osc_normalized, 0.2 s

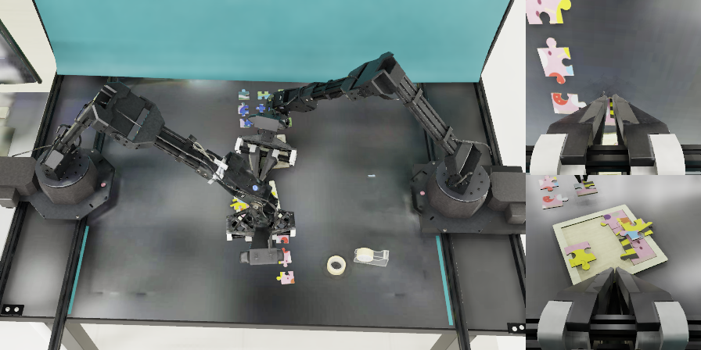R 41 10 15, -89 21 -41, 22 97 1, 0. L -136 -3 26, 1 -1 -100, -10 99 -1, 3. Camera -773 -23 1254, 56 1 -83, 3 -100 0

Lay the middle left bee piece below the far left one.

[0.000, 0.000, 0.000, 0.000, 0.000, 0.000, 1.00, 0.001, -0.001, -0.011, 0.000, 0.000, 0.000, 1.00]
